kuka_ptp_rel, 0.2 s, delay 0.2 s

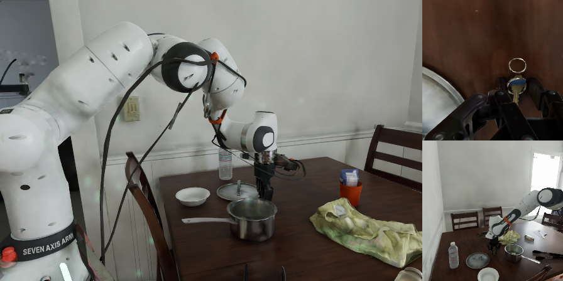R joints -25 52 22 -90 -23 137 -134, 680 -78 12, -1 0 -100, -62 -79 0, 28. Camera -115 -615 476, 69 69 -22, 70 -71 -4

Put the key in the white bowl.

PTP_REL {A1 1.36, A2 -6.18, A3 0.55, A4 -6.37, A5 2.00, A6 1.66, A7 8.67}
GRIP(0.0)
